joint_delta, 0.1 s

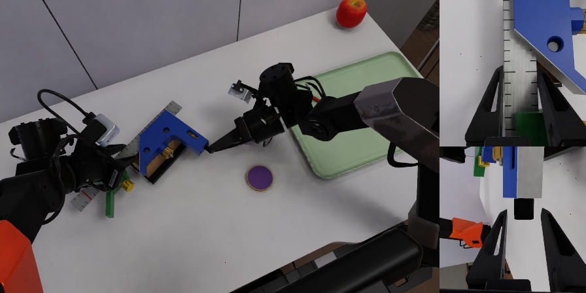R joints 26 118 -59 -23 52 45, 345 -12 79, 9 92 -37, 19 -38 -91, 30. L joints -11 112 -74 16 -35 42, 408 162 81, 34 -64 -69, -88 -47 0, 30. Camera 91 90 687, 38 -17 -91, -40 -92 0

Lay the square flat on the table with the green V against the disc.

R504444566487481528501 L500500500500500500470
